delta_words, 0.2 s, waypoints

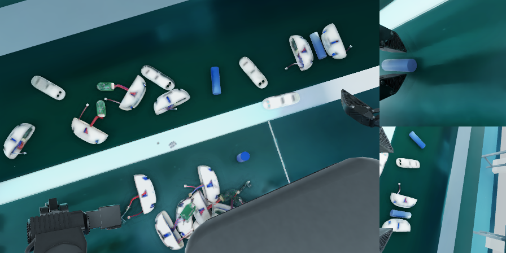R 340 634 211, -43 60 67, 84 0 54, 108. L -330 817 -94, -42 91 -5, 13 1 -99, 37. Camera 837, 0 99 16, 100 0 0

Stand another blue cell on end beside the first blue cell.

L left 1 down 5 near 4 tipaway 0 close 3
